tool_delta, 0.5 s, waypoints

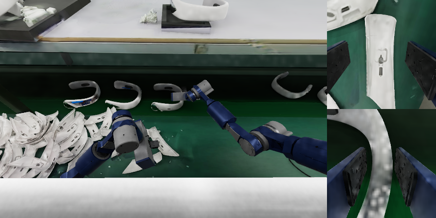R 121 660 633, 0 72 70, 100 -4 4, 31. L -54 606 226, 18 98 5, 27 -1 -96, 63. Base. Head 0 52. Camera 676, 0 78 62, 100 0 0

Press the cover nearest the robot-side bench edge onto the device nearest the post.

R509496491500501501514 L499503537500495500497 B500500500
